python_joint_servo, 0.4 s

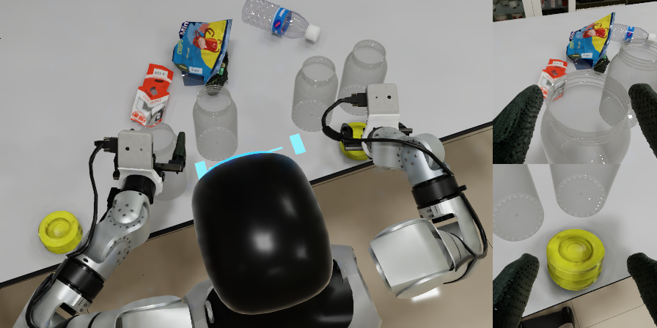R joints -9 -35 -10 -13 74 63 -45, 324 -274 73, 69 -18 -70, -25 -97 0, 74. L joints -27 62 -36 -28 -66 17 29, 357 93 148, 90 -36 -24, -37 -93 2, 68. Camera -213 107 967, 50 -15 -85, -28 -96 0
right.servo_j([-0.162, -0.618, -0.181, -0.234, 1.296, 1.104, -0.782])
right.gripper.move(0.074)
left.servo_j([-0.463, 1.089, -0.635, -0.490, -1.148, 0.305, 0.512])
left.gripper.move(0.068)

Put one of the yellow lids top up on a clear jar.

right.servo_j([-0.160, -0.618, -0.171, -0.247, 1.297, 1.105, -0.780])
left.gripper.move(0.058)
